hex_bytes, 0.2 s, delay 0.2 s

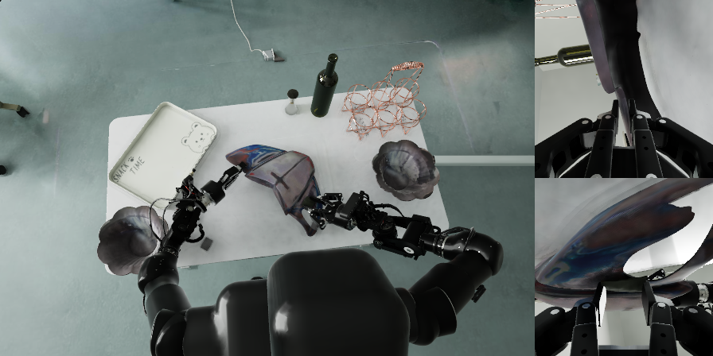R 130 1087 264, -75 50 43, -58 -16 -80, 38. L -101 1091 395, 66 19 73, -22 97 -5, 15. Camera 1166, -1 95 31, 100 1 0

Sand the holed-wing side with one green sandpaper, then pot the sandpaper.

7F987080E7B5833777FFF8008008008018057ECFFF
